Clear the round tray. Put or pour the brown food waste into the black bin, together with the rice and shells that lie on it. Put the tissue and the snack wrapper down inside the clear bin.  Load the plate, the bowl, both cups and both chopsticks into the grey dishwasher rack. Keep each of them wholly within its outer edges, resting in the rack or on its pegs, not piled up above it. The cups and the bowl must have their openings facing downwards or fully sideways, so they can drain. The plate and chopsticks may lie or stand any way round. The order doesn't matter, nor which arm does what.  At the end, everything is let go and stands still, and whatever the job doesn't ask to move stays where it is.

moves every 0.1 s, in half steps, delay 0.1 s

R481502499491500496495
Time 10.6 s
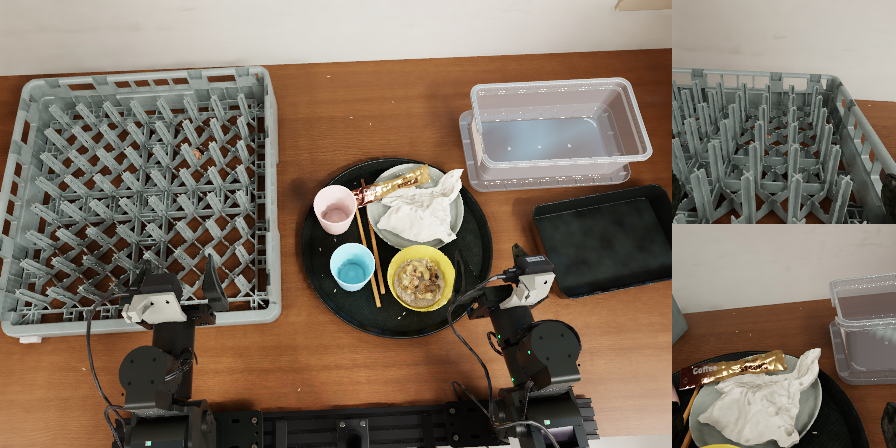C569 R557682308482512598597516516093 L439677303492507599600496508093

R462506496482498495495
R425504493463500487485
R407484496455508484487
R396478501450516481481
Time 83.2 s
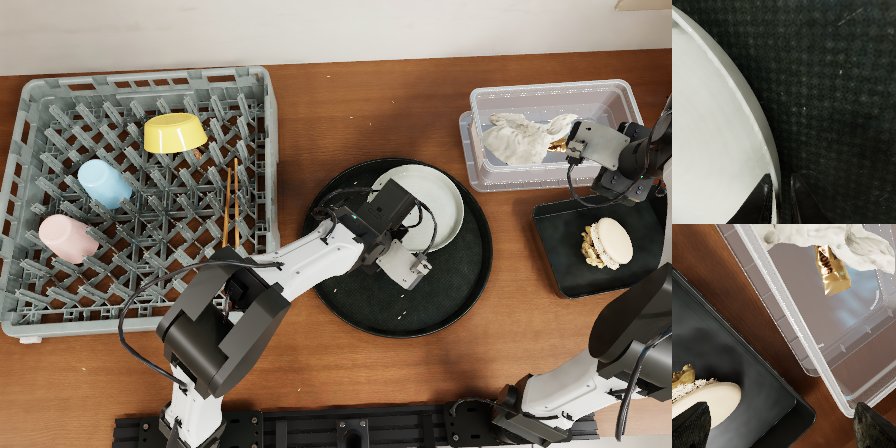C569 R611683343509593537542463583067 L522720323527591530438541433003

R496470495509508501500
R496468495508506498500
R497466498510506499500
R497470498508504498500 L494480498
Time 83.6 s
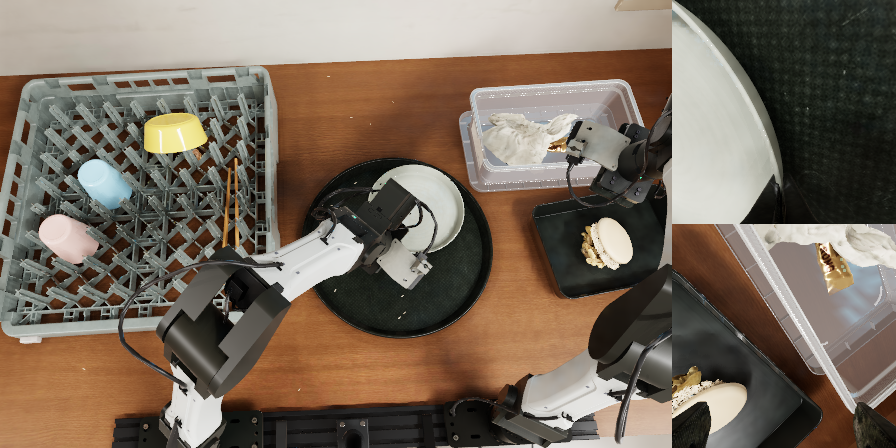C569 R611682342510592538545462581067 L522720323527591530438541433003

R498482499 L492464494
R497494501 L493410496
L499362502
L510348514510500492499
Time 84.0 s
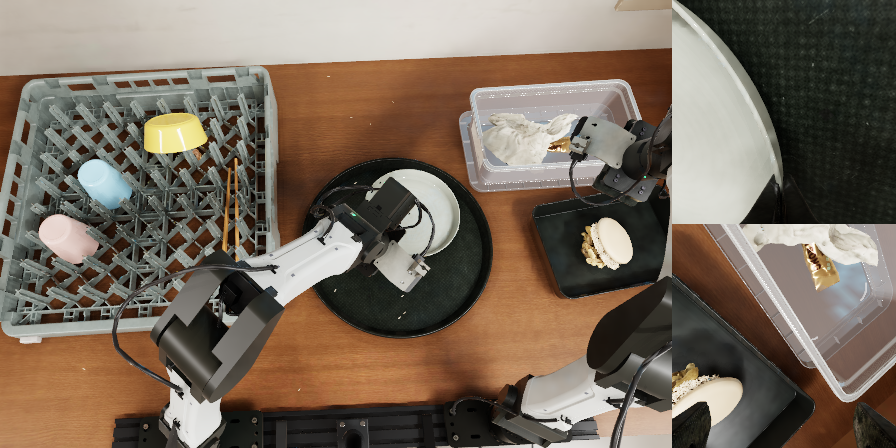C569 R611679342511591540546460580067 L518715319521595523435531430003

L524348528517500485498
L524382528517500485499
L519418522516500487499
L515444517512500489499
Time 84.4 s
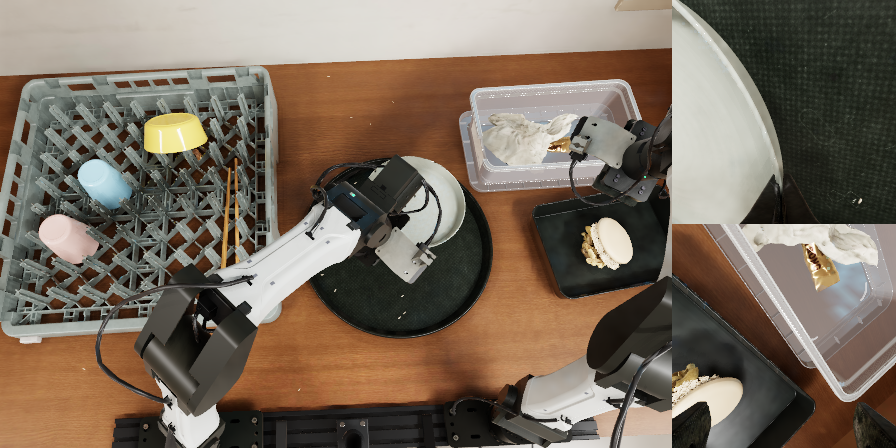C569 R611679342511591540546460580067 L520702321523594526436534431003

L513450513511500491499
L513450513511500491499
L513450513511500491499
L513452513511500491499
L509462511508500491499
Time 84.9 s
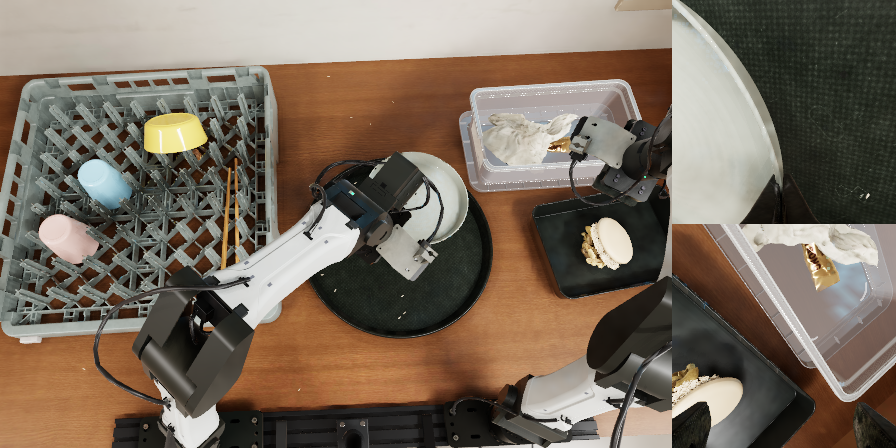C569 R611679342511591540546460580067 L521699322525593528437538432003

L506480506505500496499
L503496502
hold
L502504501
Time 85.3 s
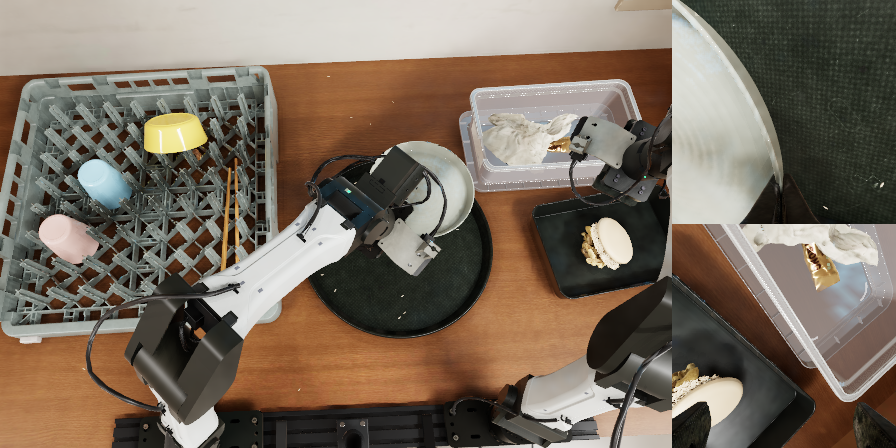C569 R611679342511591540546460580067 L521695323527591530438540433003

L502504501
L502504501
hold
L500504500
L500504500
L500504500
L500504500
L482490495
L463478490
L413456478500494500499
L371440467500488500499
L333458458497472501499
L325486456496462499499
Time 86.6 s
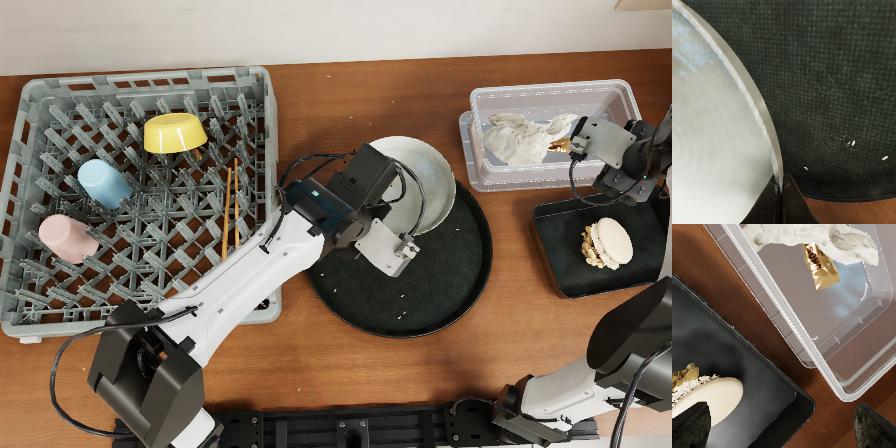C569 R610679342511591540546460580067 L505685320525590535443543430003

L322516446492454502499
L322526446492448502499
L322524446492446502499
L321520448492446502499
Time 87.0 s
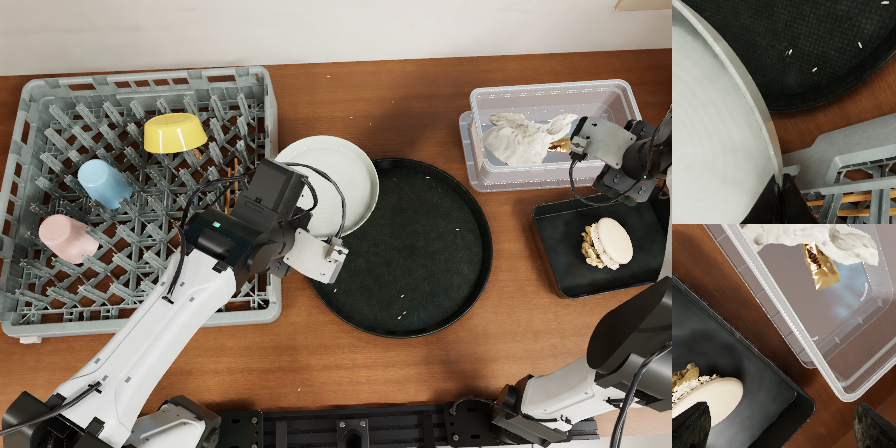C569 R610679342511591540546460580067 L476684313516590541464544417003

L324522447492446502499
L328526445492448502499
L334528442491452499499
L340528441489456498499
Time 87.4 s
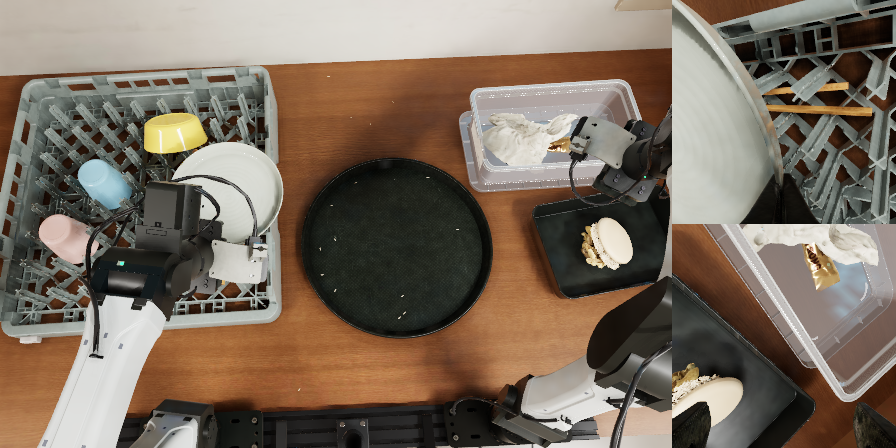C569 R610679342511591540546460580067 L444683307500590545496545411003

L359536444491464496499
L377544447492470494499
L433562460492486494499
L478574478494500494499
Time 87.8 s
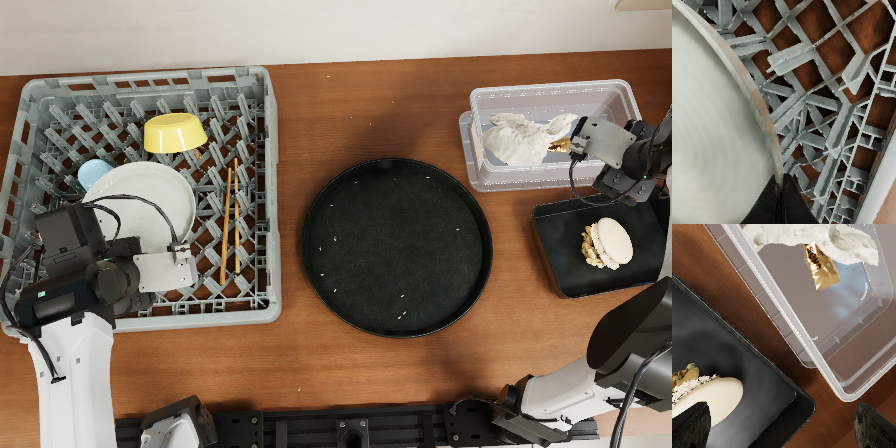C569 R610679342511591540546460580067 L419685301487590542518544412003

L510572485492508490499
L514560483492506490499
L510544485494504491499
L510536485494502491499
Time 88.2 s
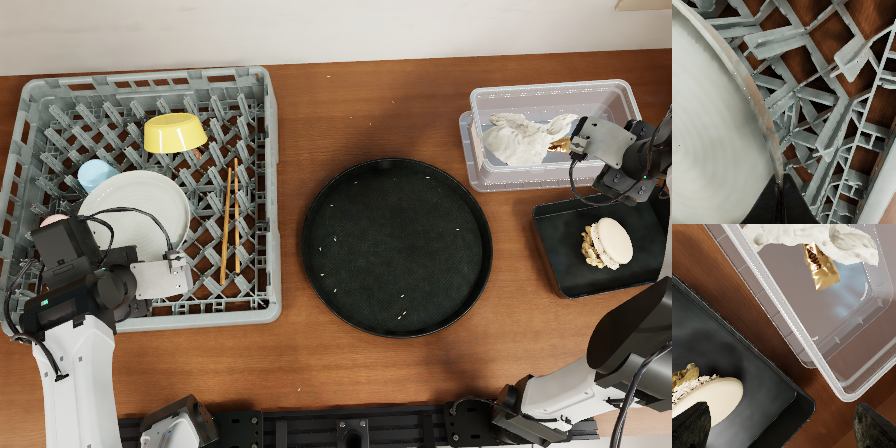C569 R610679342511591540546460580067 L420691301489590543515544412003

L510532485492502490499
L510530485494502491499
L510530485493500493499
L508530484493500493499
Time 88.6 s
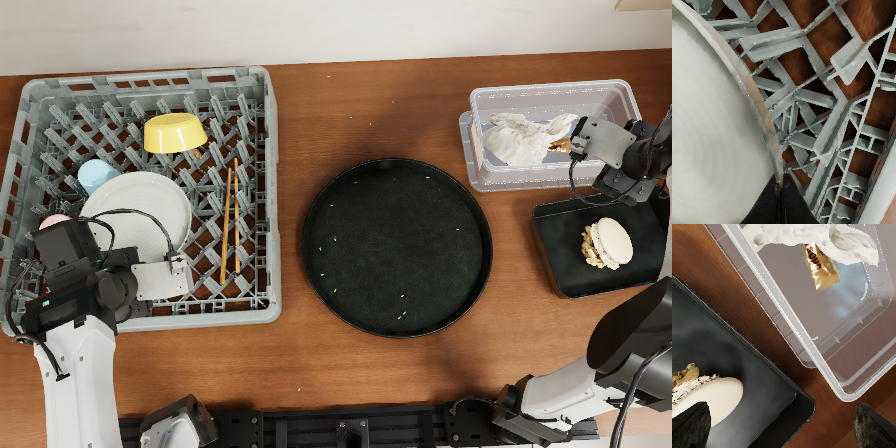C569 R610679342511591540546460580067 L420692300489590542515543411003

L508522488494500494499
L504512493496500495499
L504508498
L501506498
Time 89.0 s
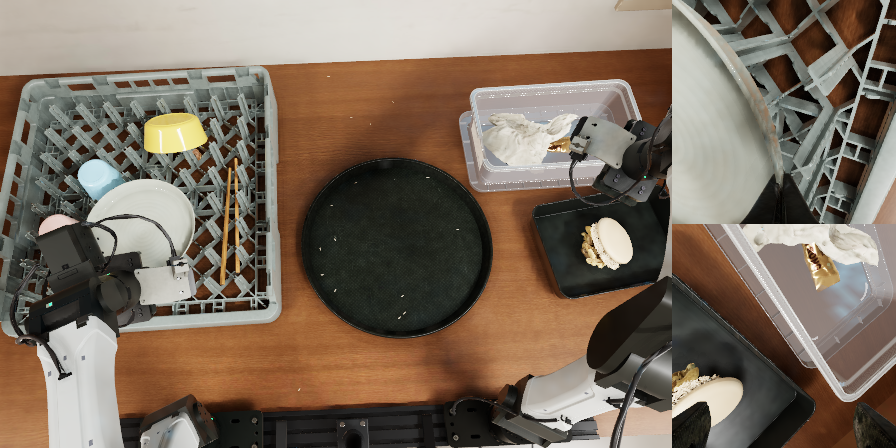C569 R610679342511591540546460580067 L421695299492591540516541410003

L501504498
hold
hold
hold
L499500497500500500527
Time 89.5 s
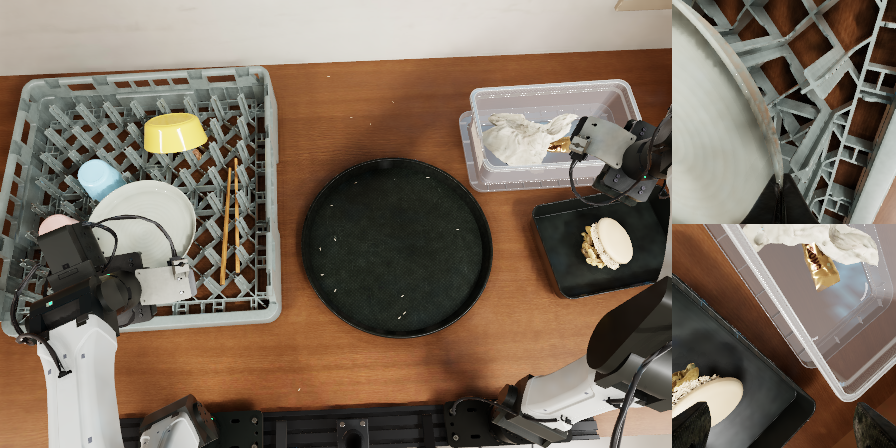C569 R610679342511591540546460580067 L421695299492591540517541410003

L501500498500500500527
L500500500500500500516
hold
hold
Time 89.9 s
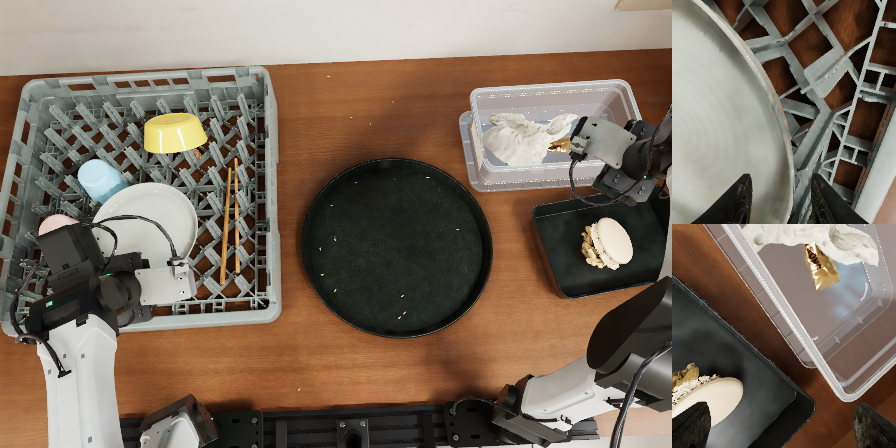C569 R610679342511591540546460580067 L421695299492591540517541410028

hold
L501482496
L501464491
L500416478
L494364477509500504500
L491362477514502507500
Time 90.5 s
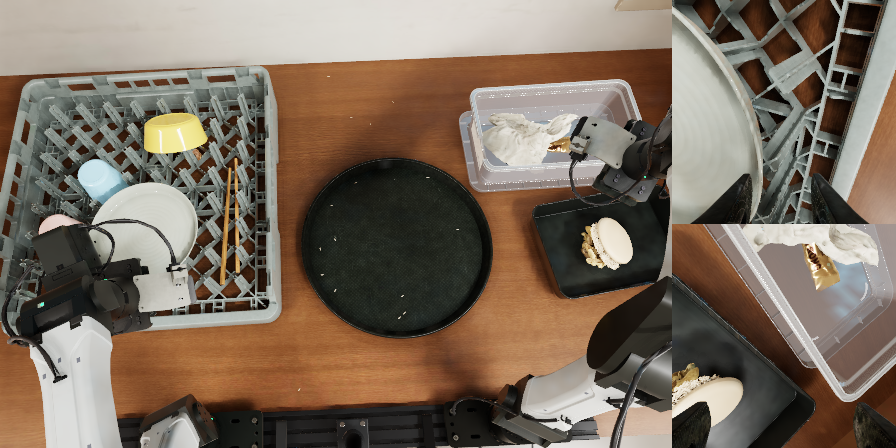C569 R610680342511591539546460580067 L422688293495594534519534408028

L494388477514502507500
L497436486510504507500
L497462501508504506500
L497476505505502503500
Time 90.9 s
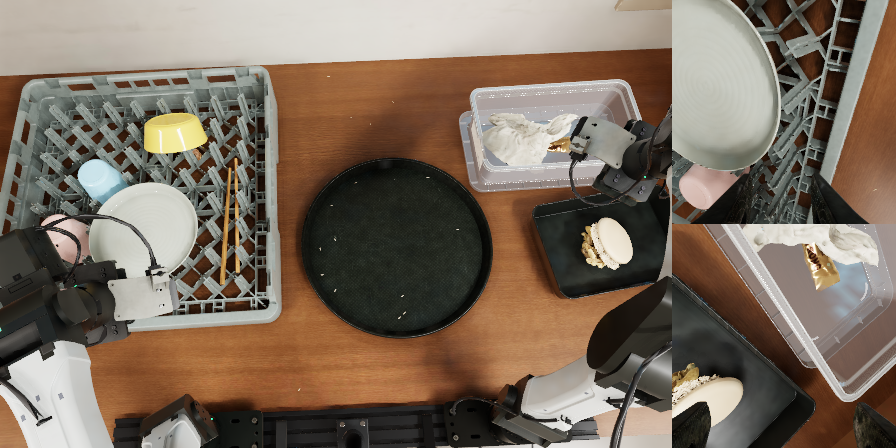C569 R610680342511591539546460580067 L422676289493592538517539409028

L497478505
L497480505
L497480505
L498486503
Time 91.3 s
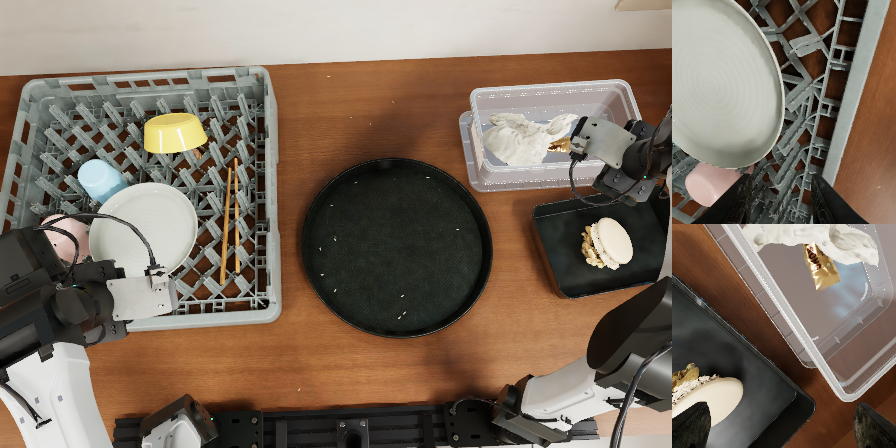C569 R610680342511591539546460580067 L422675290492592539517540410028

L499492502
hold
hold
hold
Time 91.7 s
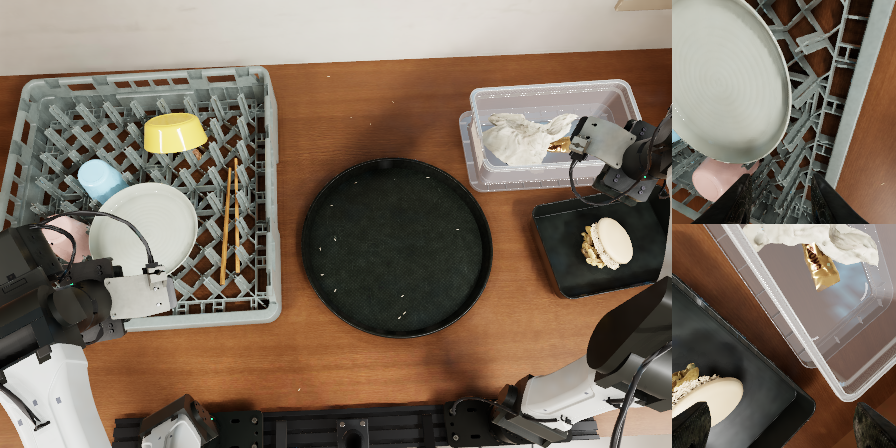C569 R610680342511591539546460580067 L422674290492591540517540410028

hold
hold
hold
hold
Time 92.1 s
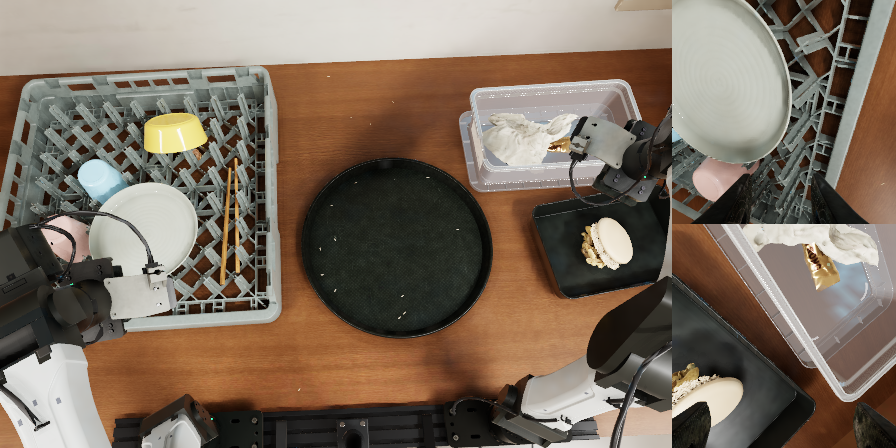C569 R610680342511591539546460580067 L422674290492591540517540410028

hold
hold
hold
hold
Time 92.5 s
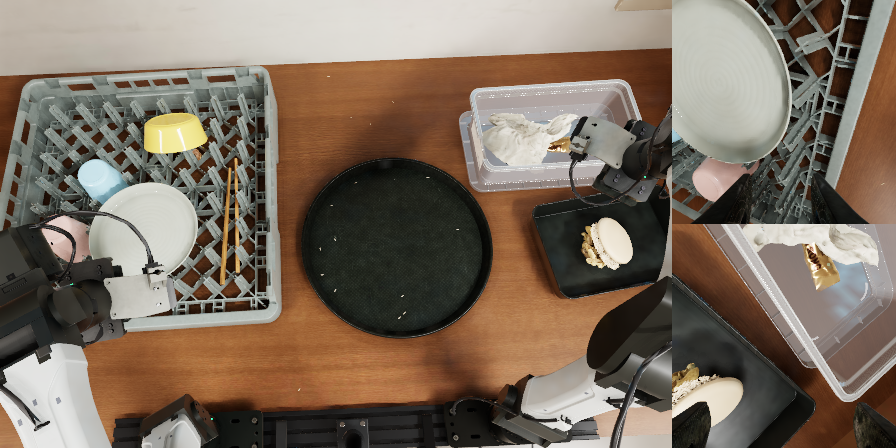C569 R610680342511591539546460580067 L422674290492591540517540410028

hold
hold
hold
hold
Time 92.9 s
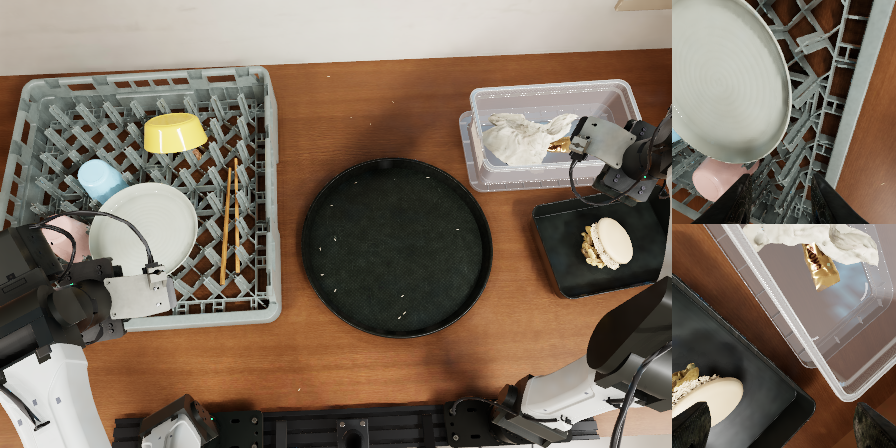C569 R610680342511591539546460580067 L422674290492591540517540410028

done
